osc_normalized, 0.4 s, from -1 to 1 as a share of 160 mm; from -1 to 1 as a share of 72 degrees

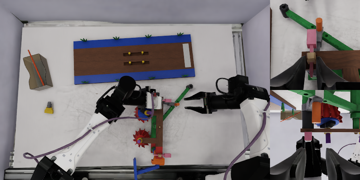R 347 -235 134, -2 74 -68, -100 -4 -2, 29. L 362 -111 143, -3 -95 -32, -100 5 -4, 12. Camera 310 -6 841, 13 -1 -99, 0 -100 1

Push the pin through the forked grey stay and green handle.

[0.097, 0.063, 0.053, -0.173, -0.122, 0.112, 0.17, 0.004, -0.008, 0.040, -0.037, -0.004, 0.000, 1.00]
